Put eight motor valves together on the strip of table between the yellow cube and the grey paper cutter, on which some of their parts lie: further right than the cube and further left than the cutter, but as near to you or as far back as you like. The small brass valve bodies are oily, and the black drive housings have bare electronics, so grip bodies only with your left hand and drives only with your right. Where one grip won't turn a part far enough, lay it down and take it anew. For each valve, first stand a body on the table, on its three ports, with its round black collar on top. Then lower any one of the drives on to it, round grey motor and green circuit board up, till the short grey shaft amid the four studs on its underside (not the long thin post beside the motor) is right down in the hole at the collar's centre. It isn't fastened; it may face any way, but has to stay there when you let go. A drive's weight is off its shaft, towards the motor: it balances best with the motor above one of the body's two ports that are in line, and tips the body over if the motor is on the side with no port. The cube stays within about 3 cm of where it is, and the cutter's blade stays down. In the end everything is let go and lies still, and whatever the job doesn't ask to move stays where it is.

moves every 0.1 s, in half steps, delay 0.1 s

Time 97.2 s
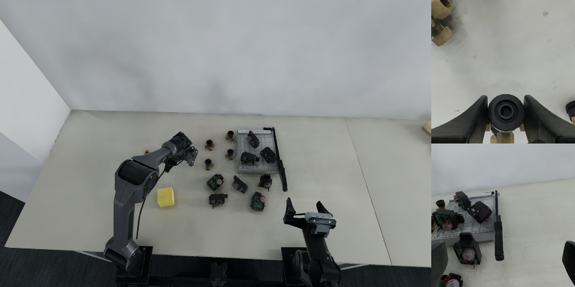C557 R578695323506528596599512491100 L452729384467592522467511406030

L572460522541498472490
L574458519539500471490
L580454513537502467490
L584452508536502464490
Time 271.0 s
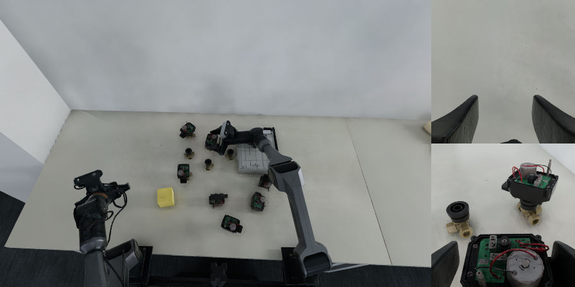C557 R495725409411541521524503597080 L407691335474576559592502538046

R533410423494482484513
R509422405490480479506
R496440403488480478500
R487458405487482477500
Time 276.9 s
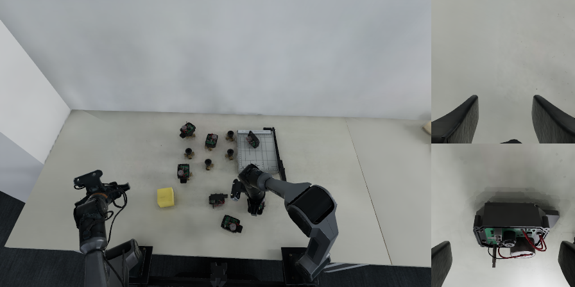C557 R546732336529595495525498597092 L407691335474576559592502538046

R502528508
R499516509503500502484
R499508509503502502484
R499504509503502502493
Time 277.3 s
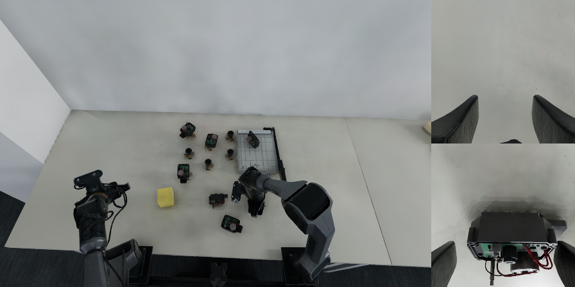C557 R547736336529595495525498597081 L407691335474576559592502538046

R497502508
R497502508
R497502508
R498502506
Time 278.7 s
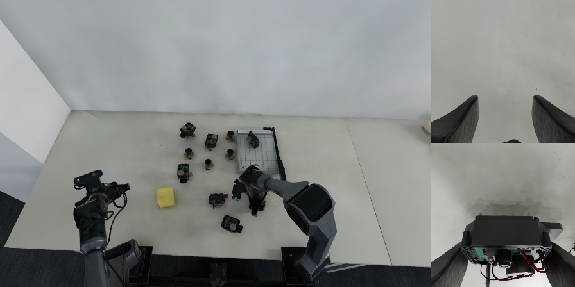C557 R547732337529596496525496597065 L407691335474576559592502538046

R479416546506468506490
R473442561510460507490
R469460571511456505490
R471468579515452503490
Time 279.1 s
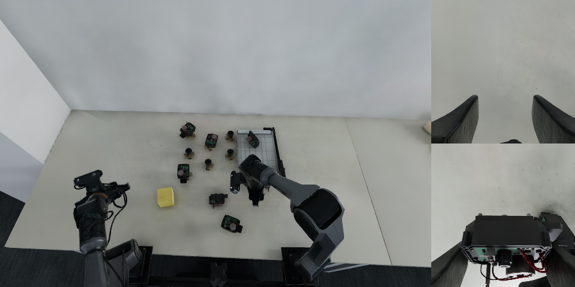C557 R543721343526597503512494599065 L407691335474576559592502538046

R470470584516452501490
R469470585516450501490
R466466586519450501490
R466464586520450499490
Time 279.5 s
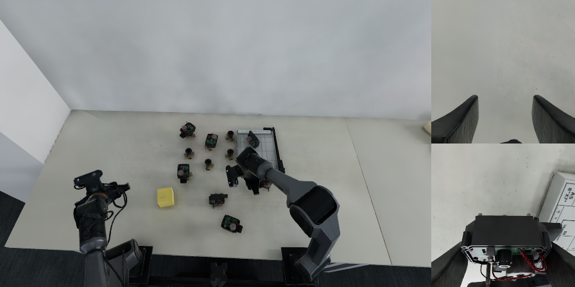C557 R539717355523596515487488598065 L407691335474576559592502538046

R467462584521452497490
R467460584521452495490
R468462580520452492490
R469464578520452492490
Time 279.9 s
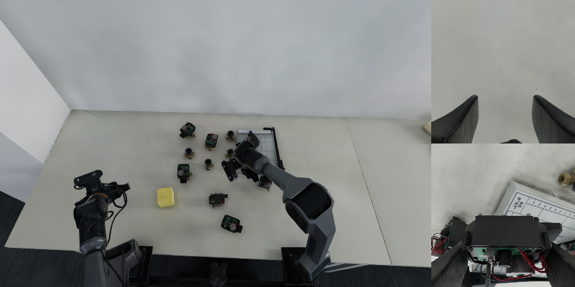C557 R534713367519594529462480590065 L407691335474576559592502538046

R471472575518452491490
R470478574518452488490
R470486569517452485490
R471488568517452485490
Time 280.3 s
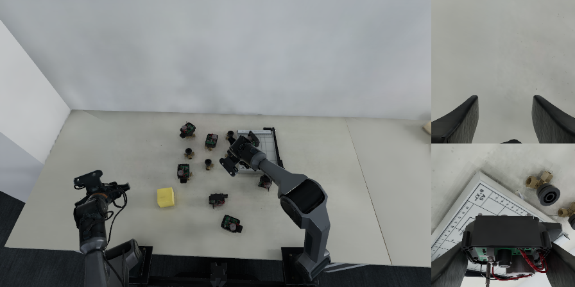C557 R529711379515590541436477573065 L407691335474576559592502538046

R471488565516452484490
R471488565516452484490
R469486564517452482490
R469488564517454482490
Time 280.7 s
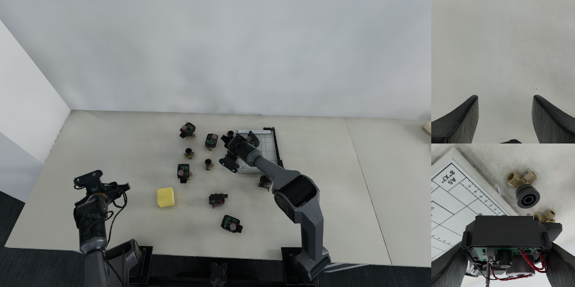C557 R526713387511587548419480556065 L407691335474576559592502538046

R469486561517454482490
R470486559518454481490
R469486556518454481490
R470486552518458481490
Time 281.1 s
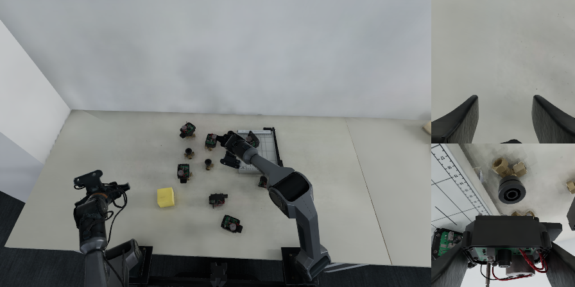C557 R521716395507583556405488530065 L407691335474576559592502538046

R476484539515468488490
R480488525513476492490
R483492515512482493490
R486496510511484495490
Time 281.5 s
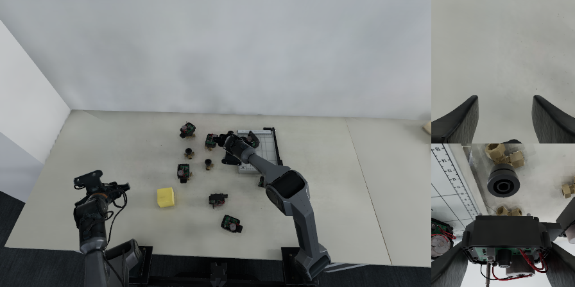C557 R519717400503579561401494513065 L407691335474576559592502538046

R487498505508488496490
R486498500506492499490
R485496497504494501490
R486494495503496502490
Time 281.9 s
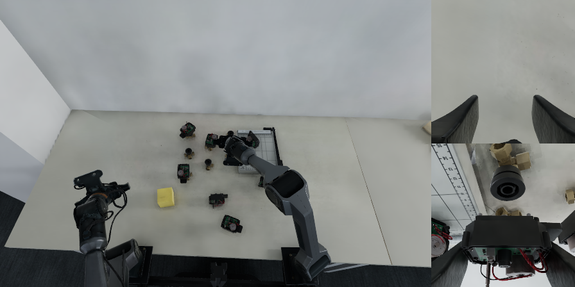C557 R519720400503578562400497508065 L407691335474576559592502538046

R486492495503496502490
R486492495505496503490
R487488498505496503490
R486484500506496502490
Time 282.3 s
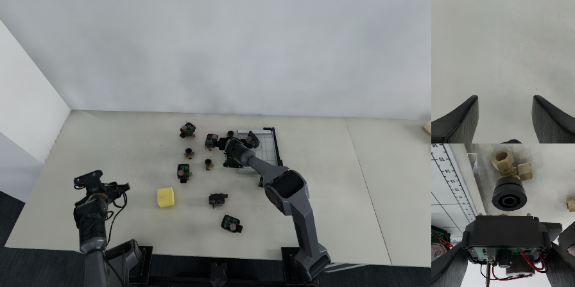C557 R519722399503579562400498508065 L407691335474576559592502538046

R486480503506496502490
R485478504505496503490
R486480503505498503490
R486480503505498503490
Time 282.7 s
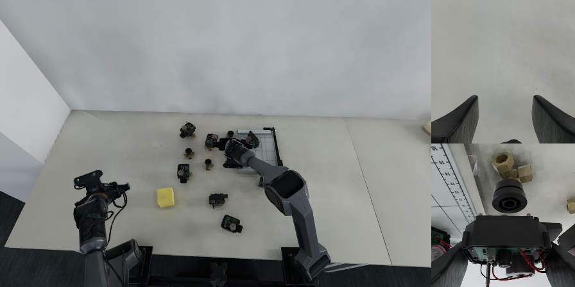C557 R519722399503578562400498508065 L407691335474576559592502538046

R488480504505498503490
R491482503
R495484504
R498488503
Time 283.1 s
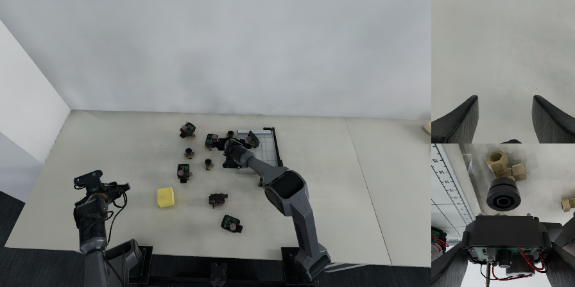C557 R518721399502578563400497507065 L407691335474576559592502538046

R498494503
R499496502
hold
hold
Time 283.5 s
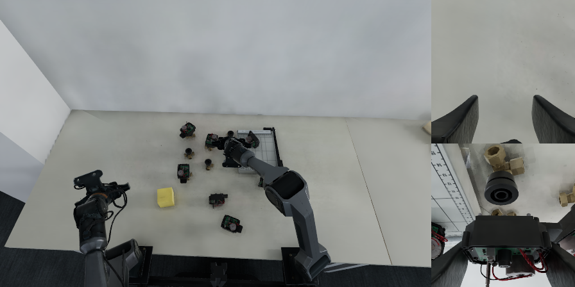C557 R517720399502577564400496507065 L407691335474576559592502538046

hold
R504506498495500497490
R508512496491500496490
R511518495489500495490
R511528491490502493490
R508534491492502494490
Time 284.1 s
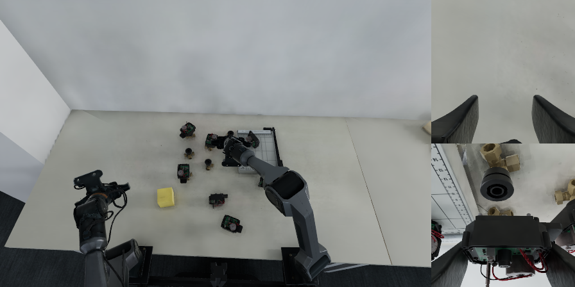C557 R516719399501578563400496505065 L407691335474576559592502538046

R508532491493502496490
R509530494493502496490
R509528494495502497490
R509528494495502497490
